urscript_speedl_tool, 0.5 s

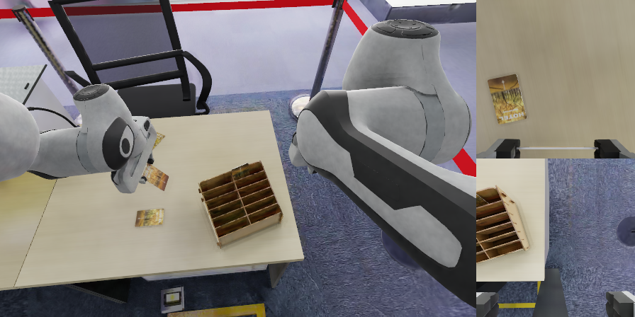R 194 428 293, 2 100 0, 100 -2 9, 78. L -275 597 401, 7 100 0, 12 -1 99, 53. Camera 739, -1 81 59, 100 1 0

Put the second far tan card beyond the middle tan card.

speedl(in_tool([0.000, 0.000, 0.000, 0.00, 0.00, 0.00]), a=5) # right
rq_move(0) # right
speedl(in_tool([0.047, -0.004, 0.109, 0.01, -0.06, -0.20]), a=5) # left
rq_move(88) # left
